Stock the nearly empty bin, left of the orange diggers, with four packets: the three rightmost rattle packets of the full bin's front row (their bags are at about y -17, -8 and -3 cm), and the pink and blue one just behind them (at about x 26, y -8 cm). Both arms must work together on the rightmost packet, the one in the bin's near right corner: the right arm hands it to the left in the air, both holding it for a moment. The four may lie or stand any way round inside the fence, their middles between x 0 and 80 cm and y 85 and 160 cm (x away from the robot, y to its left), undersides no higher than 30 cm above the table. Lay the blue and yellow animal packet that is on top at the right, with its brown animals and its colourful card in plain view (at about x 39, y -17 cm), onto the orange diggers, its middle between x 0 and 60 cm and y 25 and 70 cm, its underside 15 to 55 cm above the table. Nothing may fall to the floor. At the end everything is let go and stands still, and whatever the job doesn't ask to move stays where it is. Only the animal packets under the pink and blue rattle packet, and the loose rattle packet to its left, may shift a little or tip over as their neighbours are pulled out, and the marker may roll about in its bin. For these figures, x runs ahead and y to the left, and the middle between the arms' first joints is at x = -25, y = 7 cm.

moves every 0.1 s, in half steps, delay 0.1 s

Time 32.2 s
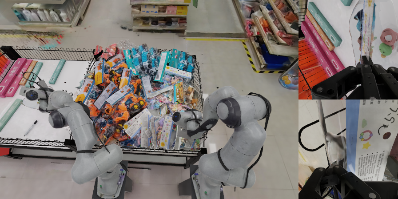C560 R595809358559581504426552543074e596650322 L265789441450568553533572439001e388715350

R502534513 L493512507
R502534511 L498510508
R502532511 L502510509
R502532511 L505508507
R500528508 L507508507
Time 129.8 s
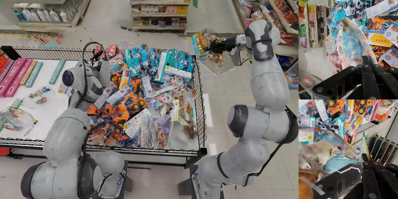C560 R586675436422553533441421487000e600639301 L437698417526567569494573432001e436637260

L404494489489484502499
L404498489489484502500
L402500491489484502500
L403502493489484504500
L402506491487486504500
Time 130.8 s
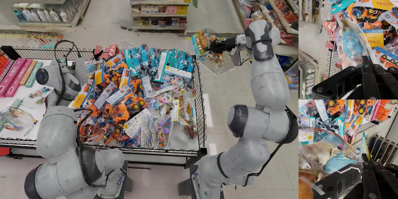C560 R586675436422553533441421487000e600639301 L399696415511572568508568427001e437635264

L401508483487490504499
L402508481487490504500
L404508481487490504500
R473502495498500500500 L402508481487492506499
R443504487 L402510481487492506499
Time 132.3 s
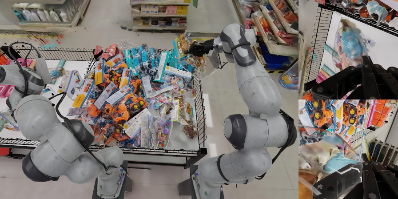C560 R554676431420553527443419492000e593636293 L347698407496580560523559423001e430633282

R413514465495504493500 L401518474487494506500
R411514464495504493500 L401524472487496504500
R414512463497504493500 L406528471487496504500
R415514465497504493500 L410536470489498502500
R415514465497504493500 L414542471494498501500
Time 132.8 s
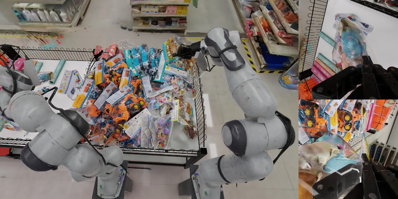C560 R535677426420555525442418495000e590635290 L327702403490583555526556421001e424634292

R417512465495504493500 L420546472
R415512465495504493500 L427556469
R415512467495504493500 L431562468498504500500
R419514468497504493500 L437566467
R418514470497504493500 L445572467500506500499
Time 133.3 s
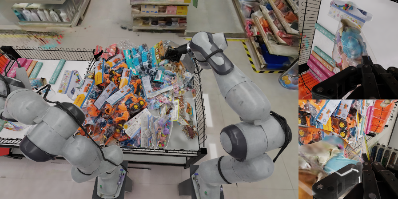C560 R519678422420556523442418498000e588634288 L314711398490583555526555421001e419636299

R418514472498504491500 L452576466500508500499
R418514474496504491500 L458578465502508502499
R417516476496504491500 L464582464504510503499
R414518481495504493500 L469584463504510501500
R415518485497502493500 L473586462506510501500
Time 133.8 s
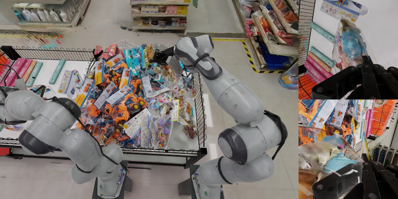C560 R502678417421557522442419501000e585635288 L305725393492582557522557421001e413639306

R412520491497502493500 L479590461506510501499
R409518494497502493500 L485592460506510501500
R408514500497502493500 L491590462506510499500
R405512504497502495500 L495590464506512499500
R403510505497502495500 L495590464506512499499
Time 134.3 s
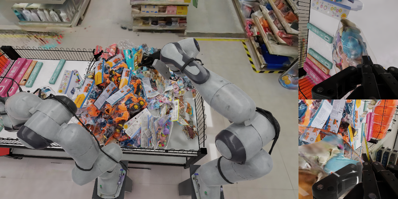C560 R484681412422559519441420505000e581636291 L299744386493579561516561422001e406644312

R403512507 L496588467507512497500
R401512507497502495500 L498590469509512498499
R400510509 L499592475509512498499
R400510509496502497500 L498590481511510498499
R398508511496502497500 L498592489511508496500
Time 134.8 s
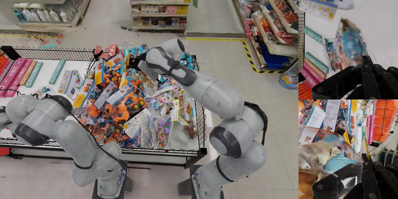C560 R469683411422561517440421509000e577638297 L298760381496577564511564424001e399649316

R398510512 L499592496513508496500
R398508512496500497500 L498590500513506498500
R396508512 L499592504513506498500
R393508514496500499500 L502592509513504498499
R395506514 L504588513513504496499
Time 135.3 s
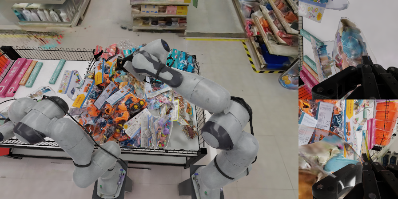C560 R450686410423563514439422513000e570643306 L297780381498572569509569428001e389659320

R393510514498502500500 L503588517513504496500
R393514514498502500500 L502588521513504496500
R396518512 L502586523513502498499
R411538515500502500500 L502584531511502498500
R427556516 L505582538509502498500
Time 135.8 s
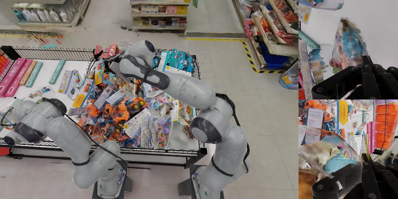C560 R433690409423563511438423516000e562650313 L298797384499569573509573432001e382669324

R446566518500502500500 L504574542507502497500
R464548517 L500548529506502499499
R479542514 L498540520
R486534511506502499500 L497530514
R490532508506502499500 L498526510
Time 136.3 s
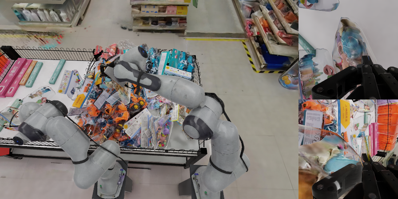C560 R427701410423564510439423519000e557656318 L298809391500567574508574433001e378679328

R491532502508500500500 L500526510
R492526500508498500500 L501520506
R493522496508498500500 L504522503
R493518495506498499500 L504526499
R493516495506498499500 L506528499
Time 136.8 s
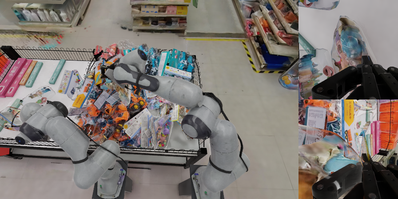C560 R427706412424564511438424519000e556657319 L297811393499566575508575434001e376682329

R493516493506498501500 L508532500
R493516495506498501500 L508534500
R493516495506498501500 L509532498
R493514495506498501500 L509528496
R495514495506498501500 L507522493
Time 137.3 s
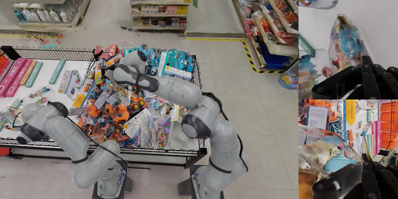C560 R426707412424564511438424519000e556657319 L297814394499565576509575435001e376684329

R495514495506498501500 L510520492
R495514495506498501500 L510518492
R495514495506498501500 L510516492
R495512495506498501500 L507514493
R497512495 L507510493
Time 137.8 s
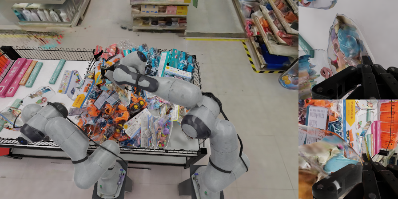C560 R426708411424564512438423518000e556657319 L297816394499565576509576435001e375685329

R500510498 L507508495
R504508501 L505504495
R504506503 L505504497
R504506503 L505502497
R504506503 L505500497
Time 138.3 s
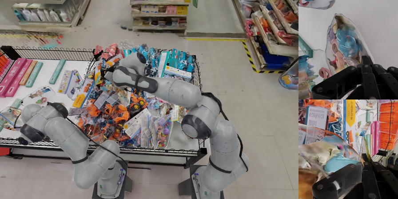C560 R425708411424563512439423517000e556657319 L298817394499566575509575435001e375686329

R504506503 L505500497
R504506503 L505500497
R504506503 L505500497
R504506503 L504500499
R504506503 L504500499
R504506503 L504500499
R504506503
R504506503
R504506503500500500540 L502498498498500500529
R504506503500500500540 L502498498498500500529
R504506503500500500539 L502498500498500500529
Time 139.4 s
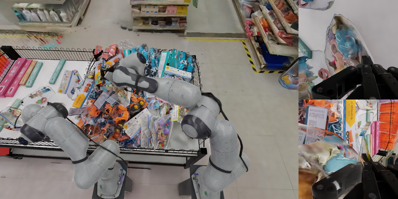C560 R425709411424564512438423516014e556657319 L299818393500567574508574433013e375686329

R502502500498500500526 L495488507502498498517
R504504499498500500514 L488482508
R510510502 L486482507504496499500
R511510504 L487482506504496499500
R510510502 L489484506
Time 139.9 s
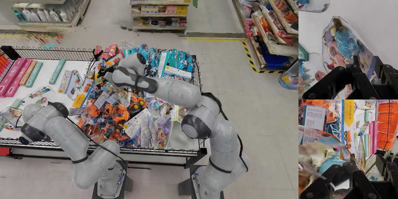C560 R424708410423562513439422515040e556657319 L299818393500568573508573432030e375686330

R510510502 L491486504
R510510502 L495490503
R510510502 L500494502
R510510502 L502496502
R510510502
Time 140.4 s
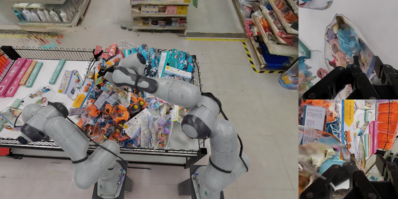C560 R424708410423562513439422515040e556657319 L298817393500567574509574433030e375685329

R510510502
R510510502
R527496499 L502486482
R544482496 L501472465
R562464494 L501454451
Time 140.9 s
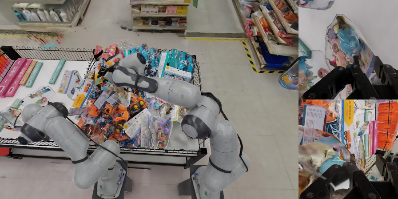C560 R425707411423562513440422516040e557657319 L298816393500567575509574434030e375684329

R576448486 L507438442
R582426475497498495500 L513418445
R580402465497498495500 L518406449
R577388460 L523394458498506500500
R576384458 L525386466496506499500
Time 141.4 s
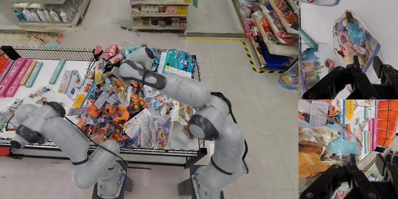C560 R438696412423563514439422515040e563650314 L295802385498565576510576436030e378674324

R556418462494498499500 L526404472496506499500
R537452469492500498500 L525430478494504499500
R519482475492500498500 L526456483494504497500
R508496479493500496500 L523476486494504497500
R503496482494500499500 L521486488492506498500
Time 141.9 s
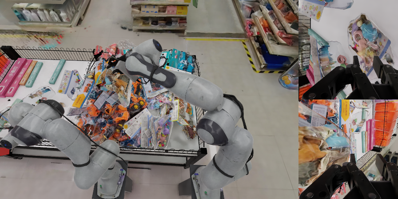C560 R444687410423563513439422514040e568645309 L296787382498564577510577437030e383664320

R503490484 L516490489492506498500
R503486486 L514488491492506498500
R504486489 L514486491492504498500
R504490493 L514484491494504499500
R505494497 L516490491494504499500
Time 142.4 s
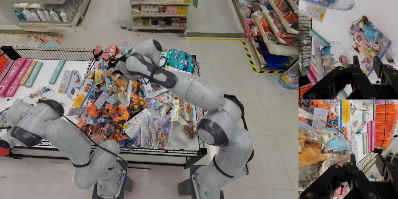C560 R444685408423563512439423516040e568645308 L296783381498564577510577436030e384662318

L516496491492506498500
R504504503 L516502493492506500500
R503504505 L514504493492504500500
R501502504 L513504494492504500500
L511504494492504500500
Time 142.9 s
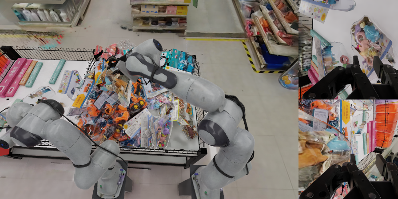C560 R445686408424563512439423516040e569644307 L297782381499564577510576436030e385661318

L509502494494504501500
L505502495
L501502496
L498502498
L496502499
